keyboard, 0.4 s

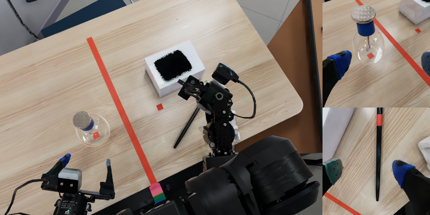R 115 771 267, 0 94 33, 84 18 -51, 65. L -179 708 89, 12 38 92, 99 0 -13, 93. Camera 872, 0 95 30, 100 0 0

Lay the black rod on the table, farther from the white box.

R> d1 f19 s1 x26
